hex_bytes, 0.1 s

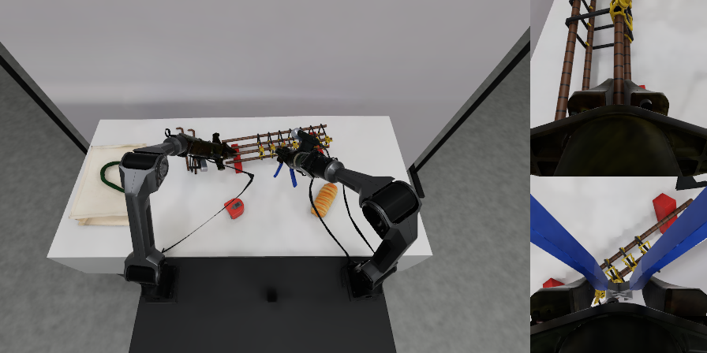R 90 805 546, -22 79 58, -87 -43 25, 51. L -117 894 628, 66 68 32, 19 26 -95, 12. Camera 1003, 1 86 51, 100 -1 0

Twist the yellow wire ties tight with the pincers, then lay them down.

8008008007FF7F0598873800800800800800800FFF
